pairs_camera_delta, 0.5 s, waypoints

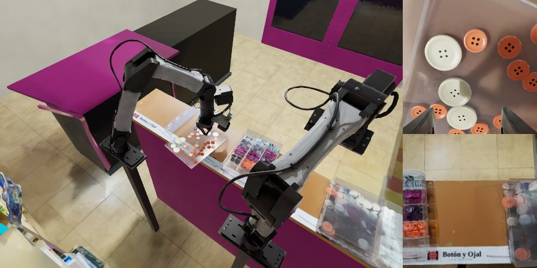R 366 7 658, 28 27 92, 80 46 -38, 98. L 28 -21 1042, 4 64 77, -37 73 -58, 45. Camera 827, 0 -65 -76

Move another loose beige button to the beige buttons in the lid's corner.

R: position x=+0 y=+0 z=+0 | L: position x=+12 y=-5 z=+12 rotation rx=+0.0 ry=+2.1 rz=+3.0 grip=+1
